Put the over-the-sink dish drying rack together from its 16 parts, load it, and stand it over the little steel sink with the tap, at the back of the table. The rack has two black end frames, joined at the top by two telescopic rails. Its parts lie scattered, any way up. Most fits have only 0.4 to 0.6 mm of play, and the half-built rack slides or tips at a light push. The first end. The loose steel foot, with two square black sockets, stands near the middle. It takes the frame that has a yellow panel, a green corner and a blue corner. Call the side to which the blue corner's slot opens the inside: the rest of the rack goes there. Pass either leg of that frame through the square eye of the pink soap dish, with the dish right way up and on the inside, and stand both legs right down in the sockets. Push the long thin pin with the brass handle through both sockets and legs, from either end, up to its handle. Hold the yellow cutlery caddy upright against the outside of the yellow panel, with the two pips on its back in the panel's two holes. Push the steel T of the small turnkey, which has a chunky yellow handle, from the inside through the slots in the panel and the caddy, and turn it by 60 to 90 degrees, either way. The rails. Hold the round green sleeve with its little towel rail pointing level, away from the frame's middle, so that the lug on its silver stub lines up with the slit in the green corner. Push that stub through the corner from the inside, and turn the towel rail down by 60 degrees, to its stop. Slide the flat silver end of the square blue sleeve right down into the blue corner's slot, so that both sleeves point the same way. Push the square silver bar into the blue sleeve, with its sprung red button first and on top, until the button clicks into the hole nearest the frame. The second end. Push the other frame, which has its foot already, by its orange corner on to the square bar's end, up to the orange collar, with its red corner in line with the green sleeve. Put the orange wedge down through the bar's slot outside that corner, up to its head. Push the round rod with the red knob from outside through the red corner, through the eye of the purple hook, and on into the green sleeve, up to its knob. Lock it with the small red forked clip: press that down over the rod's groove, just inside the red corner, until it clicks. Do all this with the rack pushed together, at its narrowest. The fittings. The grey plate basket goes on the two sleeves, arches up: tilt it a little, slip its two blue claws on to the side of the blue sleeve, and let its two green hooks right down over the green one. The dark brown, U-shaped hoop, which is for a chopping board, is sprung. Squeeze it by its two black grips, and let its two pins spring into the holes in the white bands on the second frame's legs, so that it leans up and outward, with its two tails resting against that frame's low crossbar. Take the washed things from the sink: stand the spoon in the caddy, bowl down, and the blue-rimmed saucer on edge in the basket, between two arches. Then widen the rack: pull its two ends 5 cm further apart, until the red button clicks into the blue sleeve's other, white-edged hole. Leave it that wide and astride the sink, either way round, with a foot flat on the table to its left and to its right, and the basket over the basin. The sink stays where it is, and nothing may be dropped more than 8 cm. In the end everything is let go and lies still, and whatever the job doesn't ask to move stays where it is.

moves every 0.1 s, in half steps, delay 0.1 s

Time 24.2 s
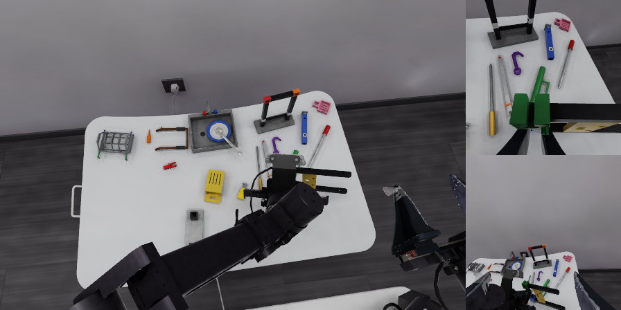C568 R563596279474517595596519522088 L540667300529562573595485474010

L574494460540524525491
L553510471530514518491
L527514490518506509491
L511510504513500502491
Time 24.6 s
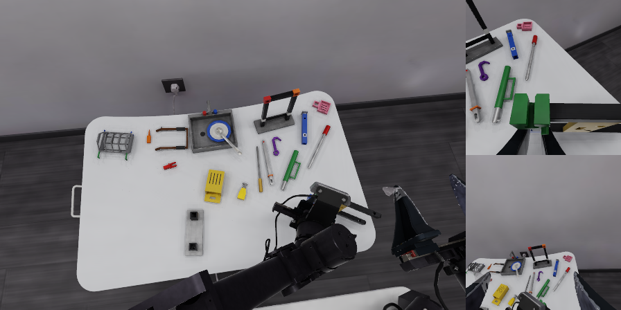C568 R563596279474517595596519522088 L551672291532554578591506459010

L506492511509498494491
L506486511507496494491
L504482509505496495491
L504482507505496495491
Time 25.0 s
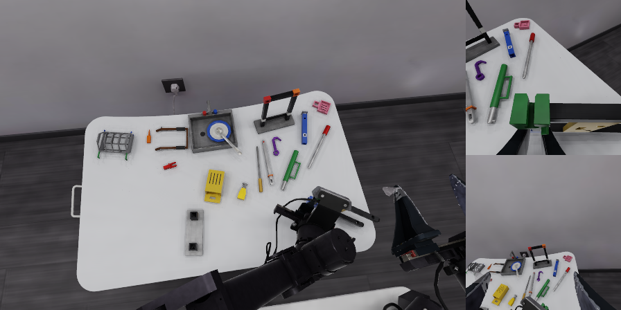C568 R563596279474517595596519522088 L551673292532552579591506459010

L504484507503496495491
L504484507503498495491
L503486505
L501490504
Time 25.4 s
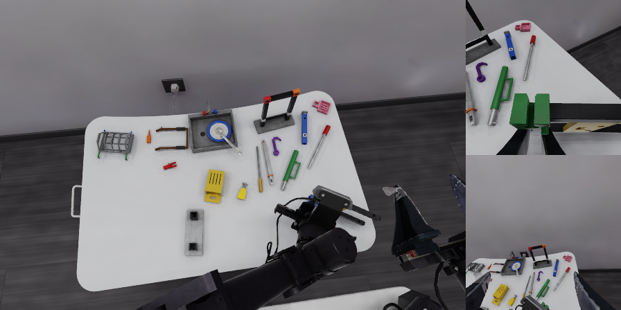C568 R563596279474517595596519522088 L551672293532551580591506460010

L500492502
L500494502
L500494502
L500496502
hold
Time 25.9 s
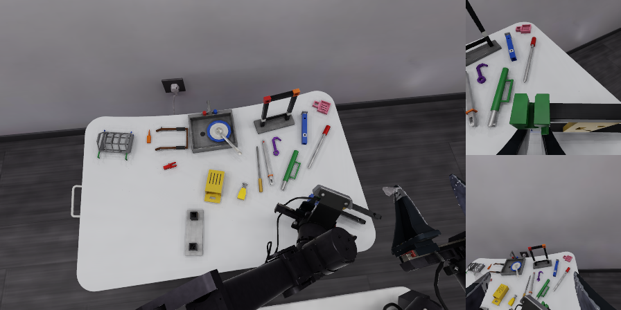C568 R563596279474517595596519522088 L551672293532551580592505460010

hold
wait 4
L489498508495496497491
L477494519492492491491
L448490537480486484491
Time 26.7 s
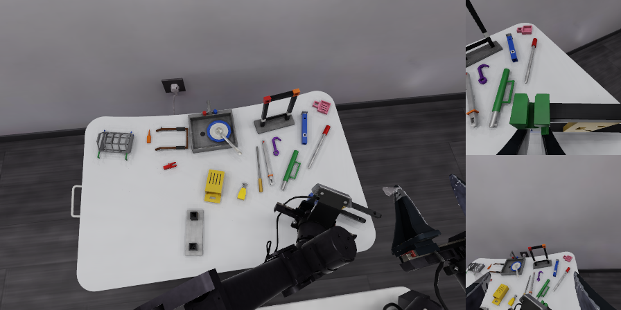C568 R563596279474517595596519522088 L550671294531551580592503462010

L425488550472480475491
L396486558463470467491
L381484555457464462491
L370486541452460457491
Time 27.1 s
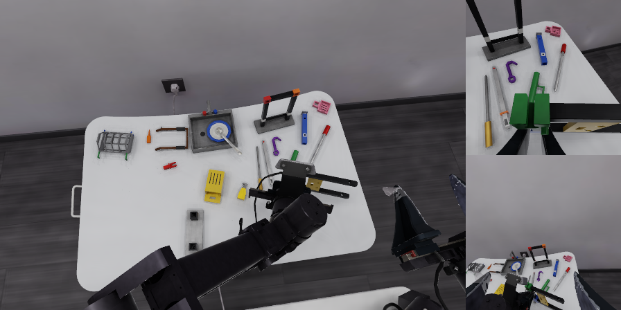C568 R563596279474517595596519522088 L531666306527560575596480481010

L365488528450458455491
L361492510450452453491
L361494498449450451491
L365496479449448451491
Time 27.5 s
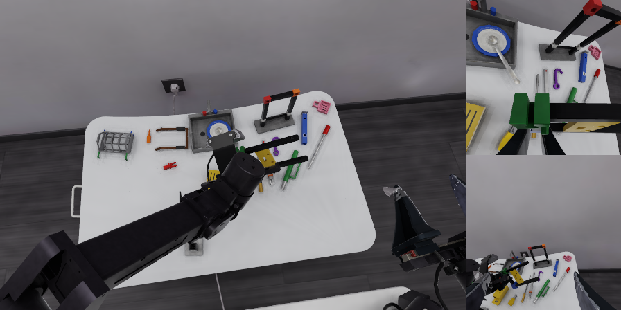C568 R563596279474517595596519522088 L504662311525573564586452520010

L371494469449446449491
L382496453449444449491
L388498443449444449491
L400502433449442451491
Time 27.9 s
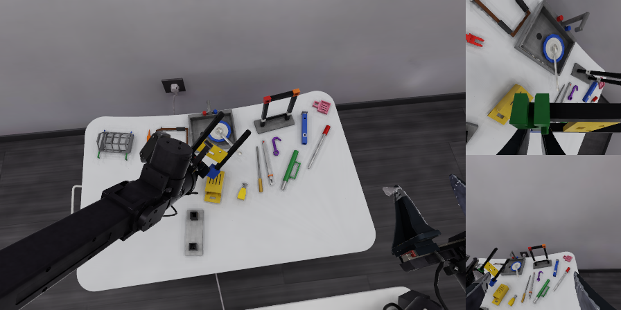C568 R563596279474517595596519522088 L479658305528581552553442562010

L408504427449442451491
L419514423447442452491
L430522418447442452491
L442538418445442452491
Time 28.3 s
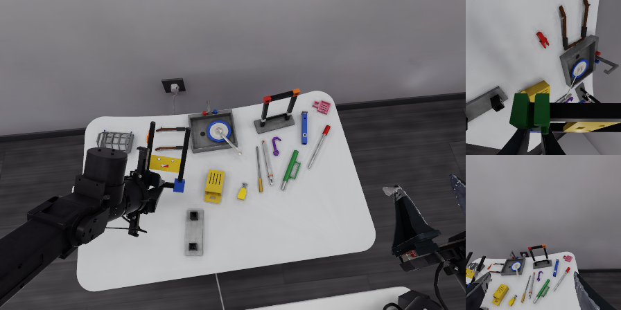C568 R563596279474517595596519522088 L461659293533585541507454588010

L453548420443442452491
L467564427444448456491
L476574433445454460491
L487578446457466468491
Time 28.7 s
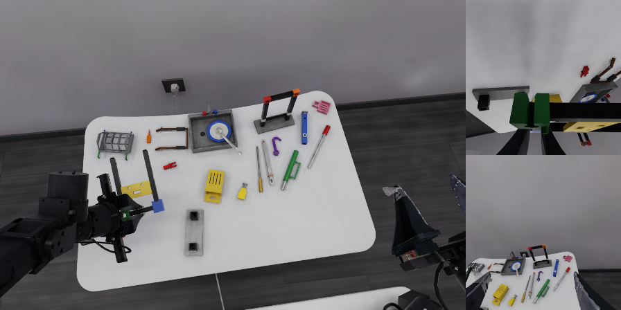C568 R563596279474517595596519522088 L451669281542586528466486593010

L496572458468474474491
L505552474482486481491
L507536484489494488491
L510518490492500491491
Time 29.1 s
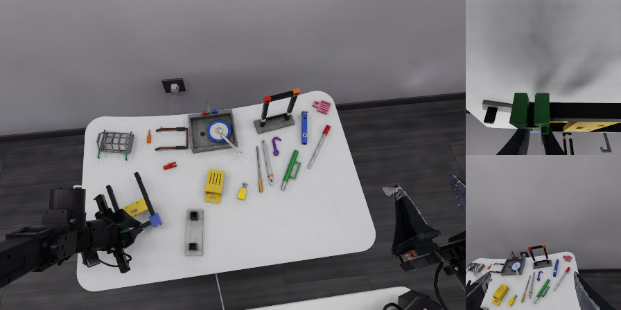C568 R563596279474517595596519522088 L450679276547585524455500589010

L510510488493500493491
L509506486493500493491
L509506486493500493491
L509506486493502493491
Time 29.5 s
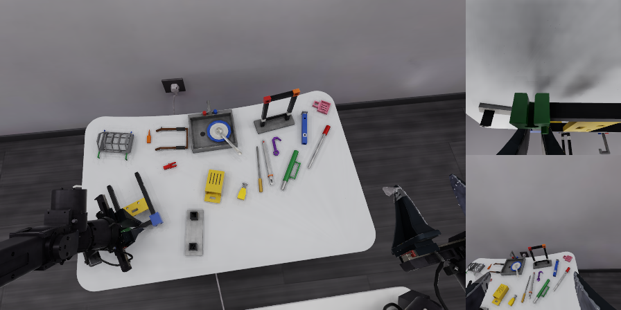C568 R563596279474517595596519522088 L450680277547585524454500589010

L509506486493502493491
L507504486493502495491
L504502491
L503502495
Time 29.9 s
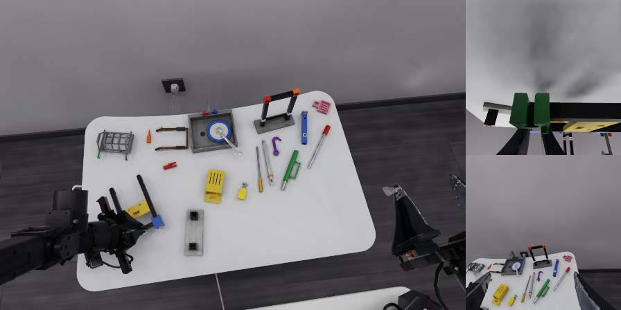C568 R563596279474517595596519522088 L451681275549585521455504589010

hold
hold
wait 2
R497498507495500503500 L500514500
R493494514489502508500 L500526500
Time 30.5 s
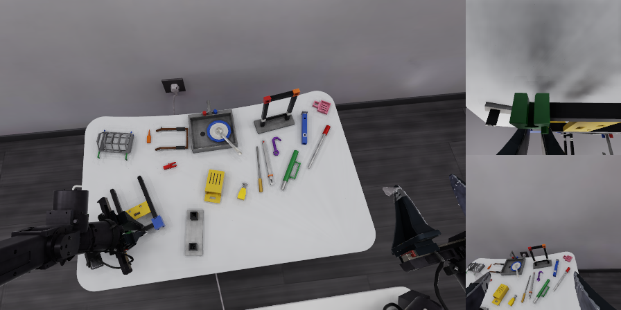C568 R564596280475518595596519521088 L451682275549585520455505589010

R477490529477502517500 L500528502
R470488541466504523500 L500522502
R462494563454510534466 L501516504
R457502578447514541466 L500512502
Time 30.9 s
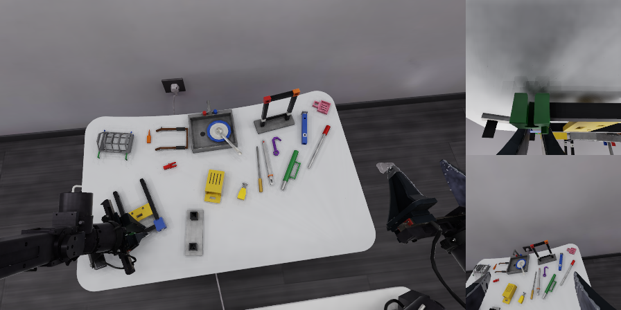C568 R559594288477534591593534512076 L451686275549585520455505589010

R458518594444520546479 L500506502
R462526602443524548500
R471542610441530549500
R479554615439536551500
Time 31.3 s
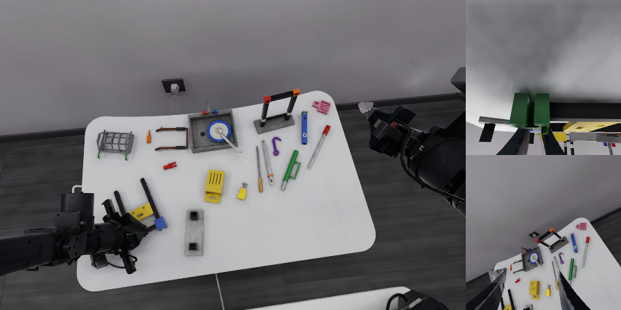C568 R553599309478559577580556480055 L451687275549585521455504589010

R491572614441540551500 L500502498502500500514
R498582611443542550500 L500502498500500500509
R511592602445546548500 L500500498500500500506
R518598596446546548500
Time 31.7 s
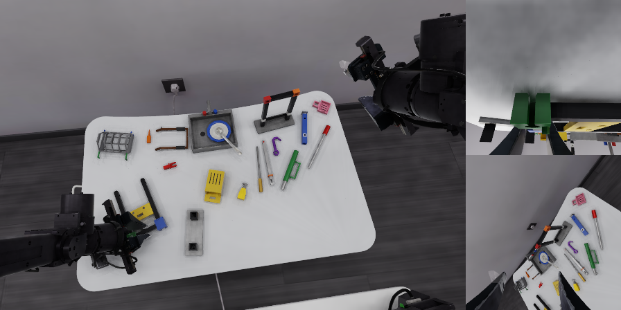C568 R553615332476578558551561439055 L451687275550584522455504589019

R528604586448548545500 L495490497
R533608579450548543500 L493478497
R538614566451550541500 L489458496
R542618557453550540500 L485446497500502502500
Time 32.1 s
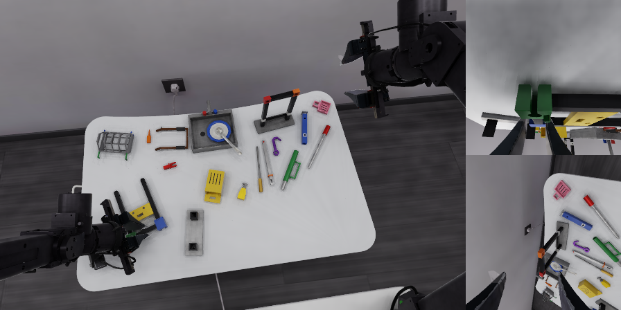C568 R560637349470587540512545411055 L450683275549584522455504589018

R546622546453550538500 L489448494504512511500
R549622539453550538500 L492454491508522521500
R542616526456546535500 L490466492516538538540
R536610517460542533500 L491472496522548549540
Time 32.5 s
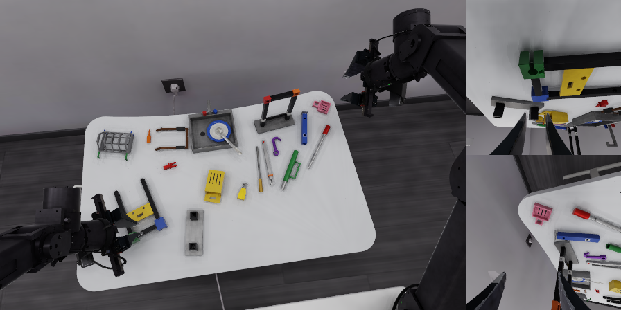C568 R570662358462589525476516404055 L449673275543588521466494594031

R517588511472532524500 L489480498526556556540
R501574506481522518500 L488482502528560559538
R487544507490512512500 L487488505527562562525
R485524507495506507500 L487492509527562564511
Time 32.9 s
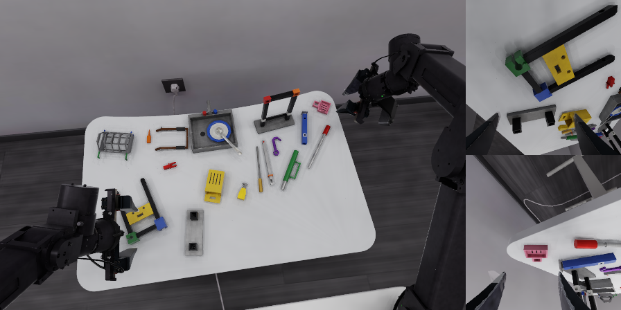C568 R573679359456588519459500409055 L449670274520595524509473596086

R486506503 L488498511527562564500
R490498500 L488502513527562564500
R495494497 L490508512528562566500
R497494496 L492512512528560566500
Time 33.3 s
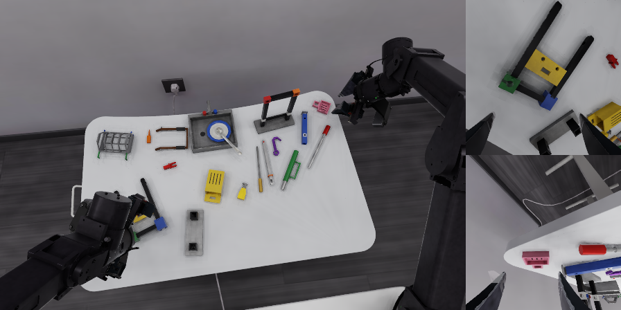C568 R571680360456588520459500409055 L449671274497594535556472578087

R497496496 L493514514525554562500
R497496496 L493512518524548558500
R497496496 L491514526522538549500
R499496496 L488518529518528539500
